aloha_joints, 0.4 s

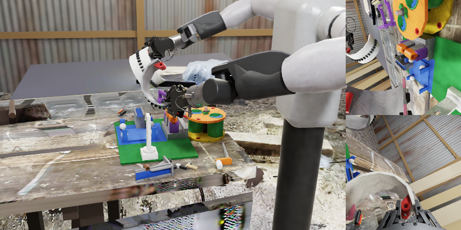R joints 96 85 -123 -86 23 -52 0, 494 -309 233, 67 74 -4, 44 -34 83, 23. L joints -95 71 119 -113 29 -14 2, 441 95 162, 49 -77 -41, 0 47 -88, 7. Camera 489 1137 531, -6 -93 -36, -100 6 0
[-1.659, 1.237, 2.078, -1.970, 0.508, -0.238, 0.040, 0.09, 1.683, 1.484, -2.147, -1.493, 0.395, -0.909, 0.005, 0.33]

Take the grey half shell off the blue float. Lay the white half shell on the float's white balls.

[-1.647, 1.300, 2.099, -1.909, 0.859, -0.261, 0.280, 0.00, 1.687, 1.399, -2.083, -1.407, 0.027, -1.027, -0.238, 0.00]
